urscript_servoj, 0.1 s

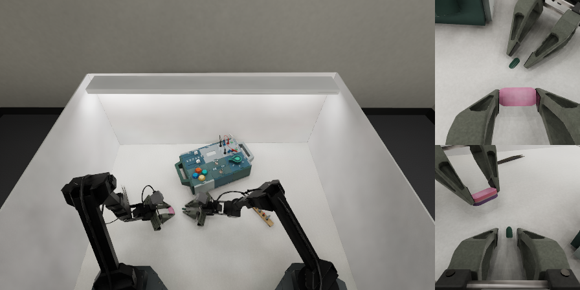R joints 37 52 14 -48 -47 18, 338 147 12, 20 89 -41, 98 -22 0, 23. L joints 12 26 53 83 -46 -14, 314 218 42, 35 -64 -68, -87 -49 0, 36. Camera -127 18 975, 67 -1 -74, -1 -100 1
servoj([0.6481, 0.9053, 0.2426, -0.8294, -0.8194, 0.3163]) # right
rq_move(170) # right
servoj([0.2173, 0.4571, 0.9191, 1.4547, -0.7951, -0.2529]) # left
rq_move(122) # left

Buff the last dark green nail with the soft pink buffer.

servoj([0.6457, 0.9326, 0.2241, -0.8302, -0.8259, 0.3149]) # right
rq_move(168) # right
rq_move(254) # left
